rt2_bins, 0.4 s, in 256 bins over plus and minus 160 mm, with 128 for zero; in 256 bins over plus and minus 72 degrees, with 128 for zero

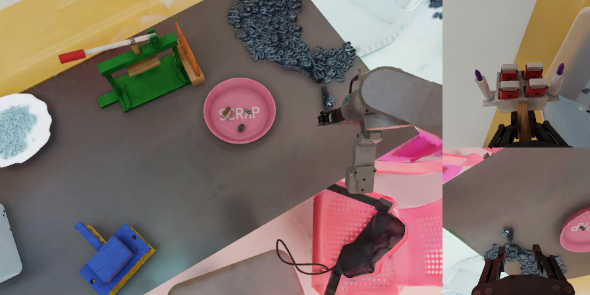R 389 -332 132, 27 -8 -96, 25 97 -1, 39. L 316 579 255, 98 18 1, 8 -40 -91, 15. Camera 168 -52 855, 32 -5 -95, -32 -95 -6

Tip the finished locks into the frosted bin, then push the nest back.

0 128 128 128 128 128 128 115 127 130 127 157 134 128 255
